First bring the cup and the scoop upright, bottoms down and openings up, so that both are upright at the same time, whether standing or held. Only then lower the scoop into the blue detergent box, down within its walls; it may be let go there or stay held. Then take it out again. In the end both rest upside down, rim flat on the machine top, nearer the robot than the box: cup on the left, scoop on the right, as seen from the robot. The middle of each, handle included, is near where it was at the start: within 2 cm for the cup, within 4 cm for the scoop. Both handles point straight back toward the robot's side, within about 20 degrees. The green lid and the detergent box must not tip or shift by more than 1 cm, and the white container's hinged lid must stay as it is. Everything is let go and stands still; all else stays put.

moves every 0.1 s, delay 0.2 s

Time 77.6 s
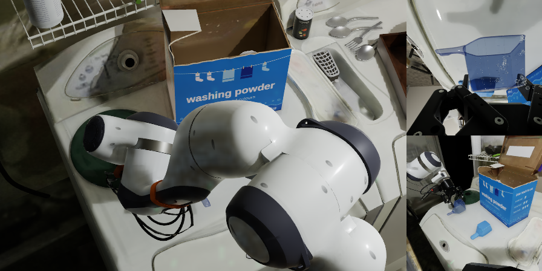C556 R498780421558576531456497590075e531656336

R486520517510500491490
R484516513506499495490
R484512511504498498490
R483508509503498500490
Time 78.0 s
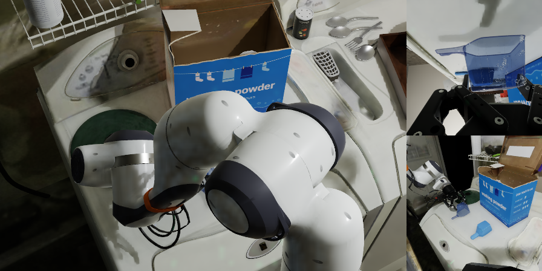C556 R500785424570560538458492590075e524661347

R484506508502498501490
R484505507
R485505507501497500490
R485505506
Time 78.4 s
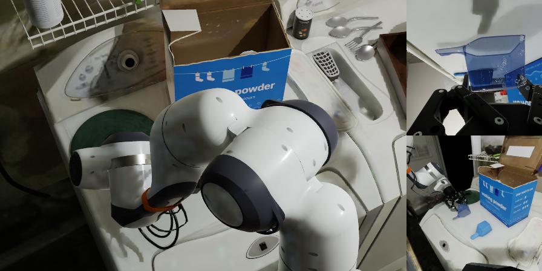C556 R500787425571559539458492590075e523663350

R485505506
R487505505
R491505504
R496503502
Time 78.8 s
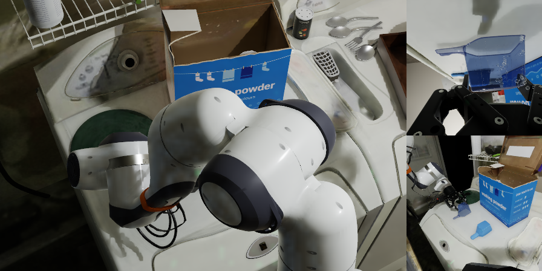C556 R498787426570559540456491590075e522663350

hold
hold
hold
hold
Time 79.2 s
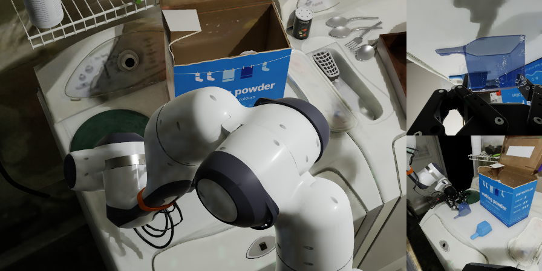C556 R496788427570558541456491589075e521665352

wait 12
R501499499500500501514
R500498499500500501513
R499496499500500501513
R497494498500500501507
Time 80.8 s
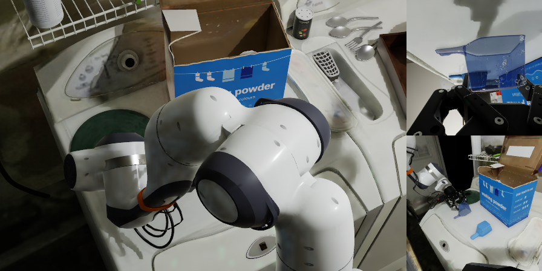C556 R496788427570558541456491589078e521664352

R493485495
R490476493
R487460489497501502500
R485447487495501504500
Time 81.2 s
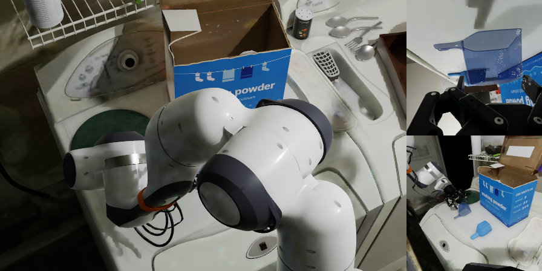C556 R495785427570558542455489589087e522663349

R486439488493500506500
R487436490493500507500
R491446492492500508500
R494458493492500508500
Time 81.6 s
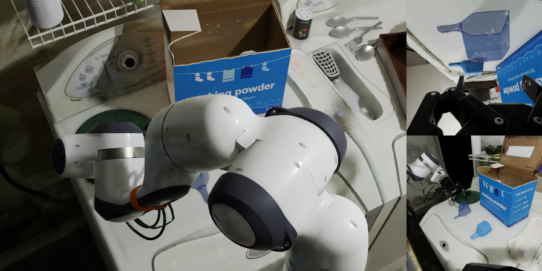C556 R492771425567561541457488589087e526659341

R496477495492500506500
R497491498493499504500
R497501500494499502500
R497506500495499502500
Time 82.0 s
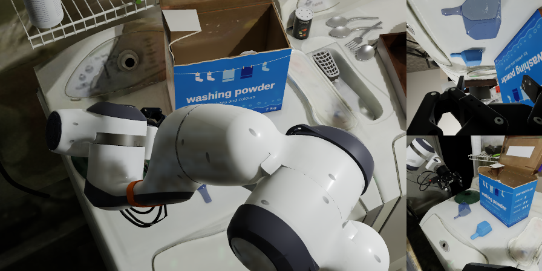C556 R491757423563567539457488590087e531655330

R496507500495500502500
R496507500495500502500
R495506501496500502500
R495505502497499501500
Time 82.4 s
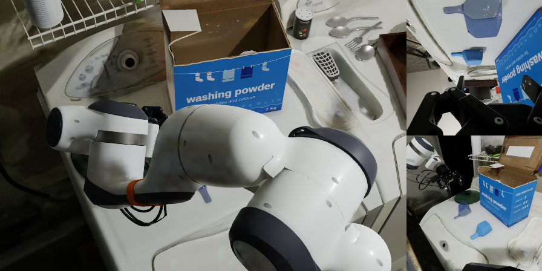C556 R491757423563568538457489590087e531655330

R495503503
R496502503
R497501502
R498500502
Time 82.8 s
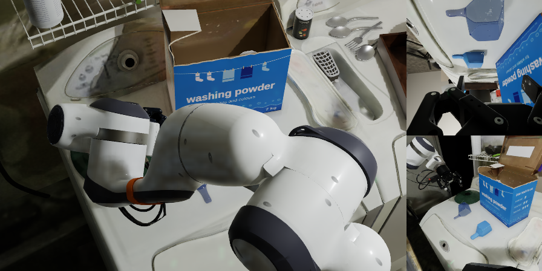C556 R490758423562569537457492590087e531655330

hold
hold
hold
R502499499
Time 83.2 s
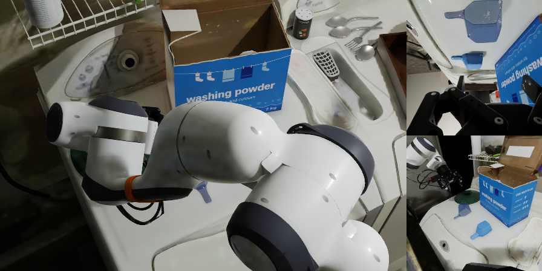C556 R489758423562570536457492590087e531655331

R502499499
R502499499
R502499499
hold
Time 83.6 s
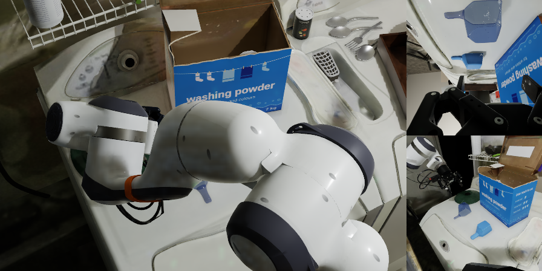C556 R489758423562570536457492590087e531655331

hold
hold
hold
hold
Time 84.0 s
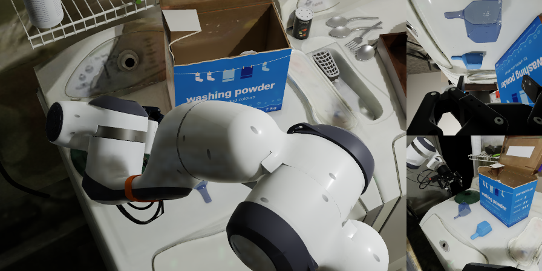C556 R490758423562570536457492590087e531655331

hold
hold
hold
hold
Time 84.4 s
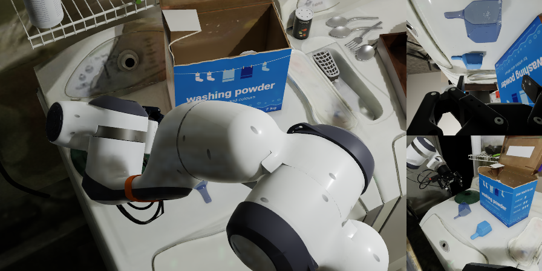C556 R490758423562570536457492590087e531655331

done
